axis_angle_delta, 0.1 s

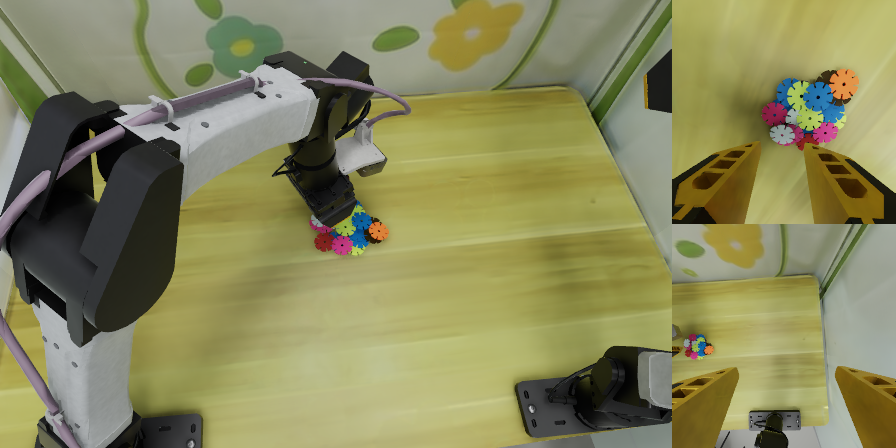R 279 -358 298, 45 -1 -89, -1 -100 0, 94. L 311 31 50, -1 -13 -99, -88 -47 7, 42. Camera -5 69 621, 44 -8 -90, -9 -99 5

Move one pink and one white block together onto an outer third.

left position: -0.1 1.2 0.6; rotation: -0.40 -0.05 -0.91 14.5; gripper: 4.3
